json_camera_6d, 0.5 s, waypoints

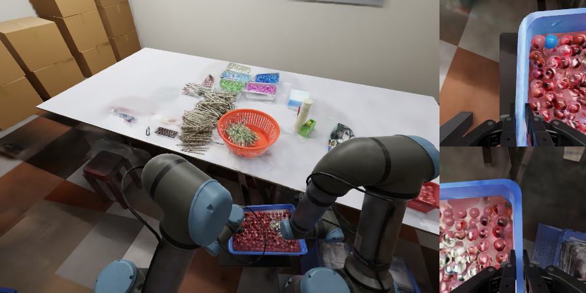R 408 403 1026, 0 63 78, 100 0 0, 11. L 51 436 998, -1 57 82, 100 1 0, 16. Camera 1603, 0 -70 -72
{"right": {"position": [0.408, 0.403, 1.026], "rotation": [-0.002, -0.775, 0.632, 1.000, -0.002, 0.001], "gripper": 0.011}, "left": {"position": [0.051, 0.436, 0.998], "rotation": [0.007, -0.822, 0.569, 1.000, 0.012, 0.004], "gripper": 0.016}}

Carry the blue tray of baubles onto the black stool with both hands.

{"right": {"position": [0.385, 0.457, 1.106], "rotation": [-0.003, -0.774, 0.633, 1.000, -0.004, 0.000], "gripper": 0.000}, "left": {"position": [0.027, 0.488, 1.077], "rotation": [0.005, -0.823, 0.569, 1.000, 0.009, 0.005], "gripper": 0.000}}
